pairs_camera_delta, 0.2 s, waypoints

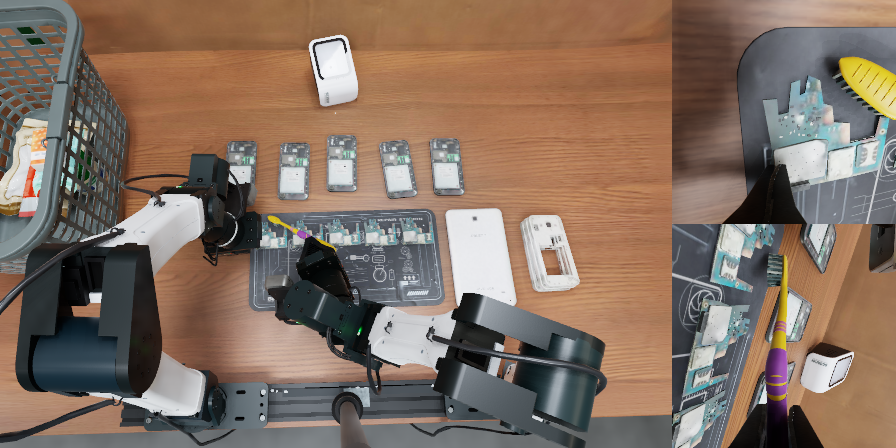R -42 35 739, -29 -67 69, -29 -62 -73, 11. L -160 36 795, 28 24 93, 96 -13 -26, 0. Camera 783, 0 -32 -95

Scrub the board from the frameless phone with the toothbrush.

R: position x=+20 y=+54 z=-8 rotation rx=-2.8 ry=+1.4 rz=-4.5 grip=-11 | L: position x=+0 y=+3 z=+1
